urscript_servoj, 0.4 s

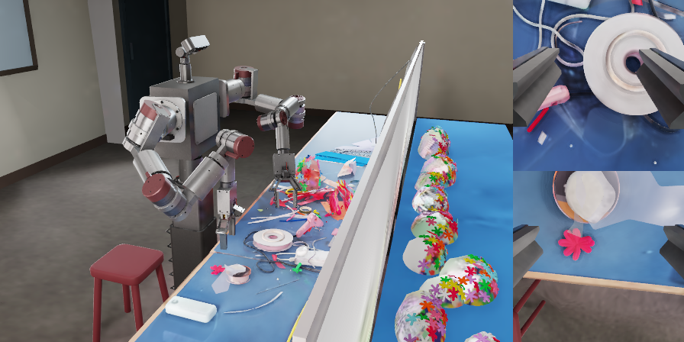R joints 152 -36 -116 -107 87 129 52, 290 -415 138, 0 0 -100, 12 -99 0, 81. L joints 5 90 3 -80 -66 55 -39, 389 -79 142, 22 -49 -84, -91 -42 1, 56. Camera 842 -1681 888, -32 88 -34, 94 34 0
servoj([2.6469, -0.6272, -2.0160, -1.8681, 1.5167, 2.2539, 0.9126]) # right
rq_move(4) # right
servoj([0.0806, 1.5776, 0.0529, -1.3906, -1.1512, 0.9550, -0.6857]) # left
rq_move(82) # left

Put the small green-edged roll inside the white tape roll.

rq_move(1) # right
servoj([0.0413, 1.4951, 0.0141, -1.4892, -1.1680, 1.0080, -0.6976]) # left
rq_move(69) # left
